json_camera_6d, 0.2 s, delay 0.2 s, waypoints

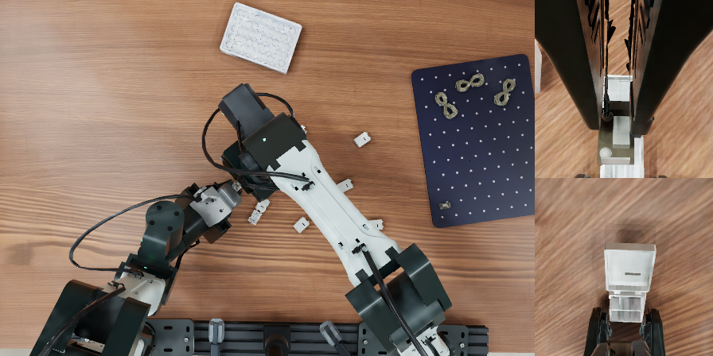R -44 1 847, -32 26 91, 66 75 2, 10. L -66 23 879, 63 -54 56, 65 76 0, 15. Camera 894, -1 0 -100
{"right": {"position": [-0.044, 0.001, 0.847], "rotation": [0.682, -0.604, 0.412, 0.657, 0.753, 0.018], "gripper": 0.010}, "left": {"position": [-0.066, 0.023, 0.879], "rotation": [0.419, -0.365, -0.831, 0.653, 0.758, -0.004], "gripper": 0.015}}

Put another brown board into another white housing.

{"right": {"position": [-0.043, 0.008, 0.857], "rotation": [0.694, -0.585, 0.420, 0.648, 0.761, -0.011], "gripper": 0.006}, "left": {"position": [-0.067, 0.026, 0.882], "rotation": [0.423, -0.379, -0.823, 0.651, 0.759, -0.015], "gripper": 0.006}}
